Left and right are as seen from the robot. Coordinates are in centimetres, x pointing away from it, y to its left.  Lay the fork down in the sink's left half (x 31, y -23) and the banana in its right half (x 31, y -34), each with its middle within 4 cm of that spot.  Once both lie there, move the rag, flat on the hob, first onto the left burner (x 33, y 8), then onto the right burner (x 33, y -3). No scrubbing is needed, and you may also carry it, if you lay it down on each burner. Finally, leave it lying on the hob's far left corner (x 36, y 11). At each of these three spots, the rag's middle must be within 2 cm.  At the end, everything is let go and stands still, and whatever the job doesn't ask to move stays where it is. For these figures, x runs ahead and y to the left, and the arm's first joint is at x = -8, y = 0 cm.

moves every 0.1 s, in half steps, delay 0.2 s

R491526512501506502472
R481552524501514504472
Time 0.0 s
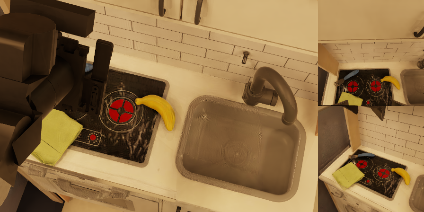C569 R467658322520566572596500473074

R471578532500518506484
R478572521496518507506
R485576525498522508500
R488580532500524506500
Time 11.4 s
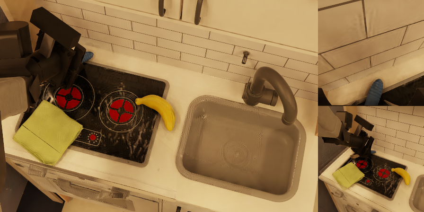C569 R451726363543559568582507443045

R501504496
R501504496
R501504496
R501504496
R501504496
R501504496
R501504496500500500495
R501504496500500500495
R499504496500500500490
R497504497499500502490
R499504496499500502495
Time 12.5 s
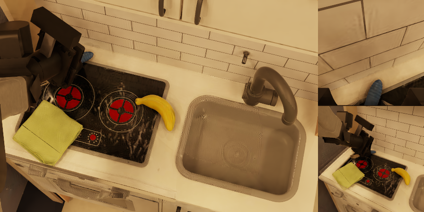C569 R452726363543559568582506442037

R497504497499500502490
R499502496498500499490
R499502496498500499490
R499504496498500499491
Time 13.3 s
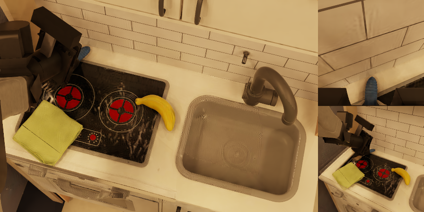C569 R452726363543559568582507443017

R507474489498500499505
R514446485
R527434461
R535420447500498500500
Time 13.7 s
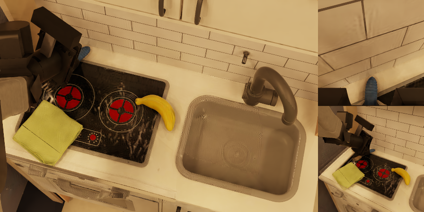C569 R452726362543560568582507443017

R541410447506496500500
R527416474513496499500
R532422481515494498500
R539428477513492497500
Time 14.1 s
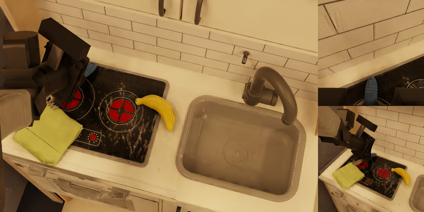C569 R457721351543564563581504441017

R553426464513492497500
R545426485516494496500
R550434499516482496500
R557446503515470498500
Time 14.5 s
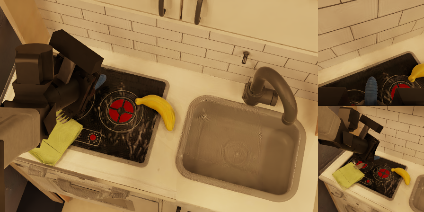C569 R463717342542565563581504442017

R560454499513464497500
R574452503516464496500
R570446516518460494500
R573446521520456493500
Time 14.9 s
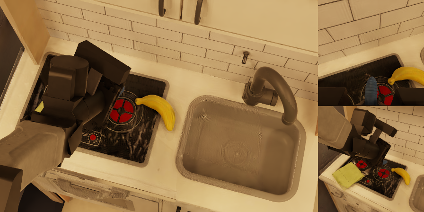C569 R474717336535568564585505447017

R556446525521464491500
R559448528521464491500
R567450530520462489500
R580454527519458490500
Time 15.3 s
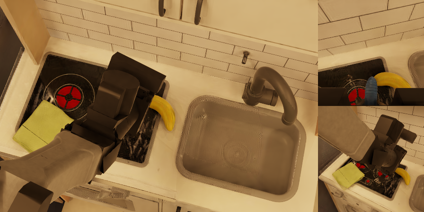C569 R485717332525569568590509458017

R571458521515468489500
R567466513511466490500
R566470509508464492500
R579472508508460492500
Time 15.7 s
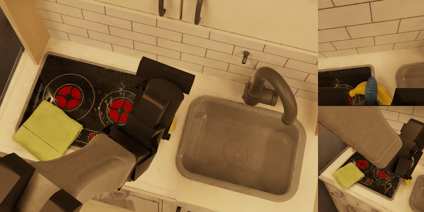C569 R496716331516566573595511470017

R571472506511468490500
R570476502509464490500
R566482501508458492500
R571486504508456494500
